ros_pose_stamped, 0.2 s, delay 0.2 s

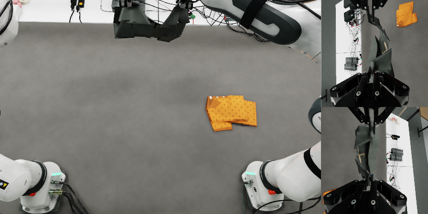R 590 -86 509, 33 28 -90, 94 0 34, 12. L 592 98 507, 33 -17 -93, -94 1 -34, 12. Camera -49 4 1023, 39 -3 -92, -1 -100 3
right_pose: {position: {x: 0.5903, y: -0.0860, z: 0.5085}, orientation: {x: 0.672, y: 0.707, z: 0.219, w: 0.024}}
right_gripper: {position: 0.0115}
left_pose: {position: {x: 0.5923, y: 0.0976, z: 0.5073}, orientation: {x: -0.682, y: 0.706, z: -0.181, w: 0.060}}
left_gripper: {position: 0.0117}

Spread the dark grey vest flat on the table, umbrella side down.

right_gripper: {position: 0.0000}
left_pose: {position: {x: 0.5921, y: 0.0984, z: 0.5060}, orientation: {x: -0.683, y: 0.705, z: -0.182, w: 0.061}}
left_gripper: {position: 0.0000}
